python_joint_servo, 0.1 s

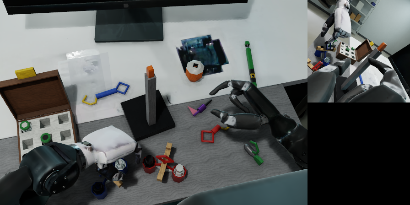R joints -24 -45 31 -21 18 -5 -12, 405 -109 263, 15 99 -8, 81 -8 58, 30, tips 3 88 173, 5 141 185, -7 91 119, -27 92 121, -46 95 119. L joints -53 47 -40 -31 11 20 -53, 334 86 160, -35 -24 -91, 60 -80 -2, 34, tips 14 100 165, 16 158 170, 22 103 108, 41 105 108, 58 110 104. Camera 107 80 868, 47 -10 -88, -20 -98 0
right.servo_j([-0.417, -0.786, 0.539, -0.359, 0.318, -0.081, -0.208])
right.gripper.move(0.030)
right.move_thumb(0.003, 0.088, 0.173)
right.move_index(0.005, 0.141, 0.185)
right.move_middle(-0.007, 0.091, 0.119)
right.move_ring(-0.027, 0.092, 0.121)
right.move_little(-0.046, 0.095, 0.119)
left.servo_j([-0.916, 0.814, -0.691, -0.537, 0.185, 0.347, -0.932])
left.gripper.move(0.034)
left.move_thumb(0.014, 0.100, 0.165)
left.move_index(0.016, 0.158, 0.170)
left.move_middle(0.022, 0.103, 0.108)
left.move_ring(0.041, 0.105, 0.108)
left.move_little(0.058, 0.110, 0.104)

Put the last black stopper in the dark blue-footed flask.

right.servo_j([-0.420, -0.784, 0.545, -0.358, 0.313, -0.077, -0.205])
right.gripper.move(0.034)
right.move_index(0.005, 0.140, 0.185)
left.servo_j([-0.837, 0.953, -0.592, -0.432, 0.058, 0.329, -0.938])
left.gripper.move(0.031)
left.move_thumb(0.014, 0.099, 0.165)
